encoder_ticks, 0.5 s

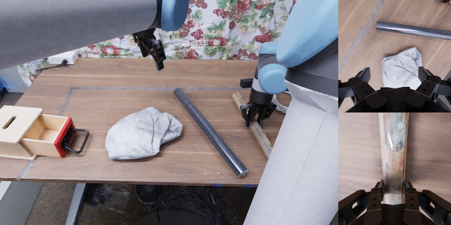R joints -198 -65 107 -122 -96 -27, 532 -304 30, -20 -4 -98, 17 -98 1, 31. L joints -207 -82 95 -113 -95 27, 572 78 278, 12 -16 -98, -82 -57 -1, 85. Camera 18 19 621, 69 1 -72, 1 -100 0
-201,1307,3270,659,960,1738,31,-311,1119,3124,757,963,2359,85

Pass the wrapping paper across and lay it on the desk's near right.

-201,1309,3271,659,960,1739,71,-311,1119,3124,757,963,2359,85
